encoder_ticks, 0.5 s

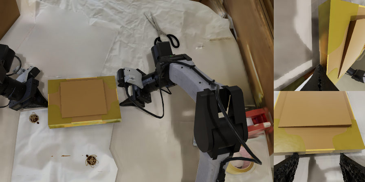R joints 9 122 84 -46 -46 -78, 386 -123 45, -4 72 -69, 100 1 -4, 70. L joints -10 122 81 -46 45 -15, 363 123 30, -10 -70 -71, 10 -72 69, 0. Camera 5 -12 857, 43 -18 -89, -8 -98 16
2150,3431,3002,1526,1524,1158,70,1934,3434,2968,1520,2555,1876,0

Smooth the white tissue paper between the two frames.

2242,3261,2816,1727,1486,1301,70,1970,3289,2817,1576,2674,1967,0
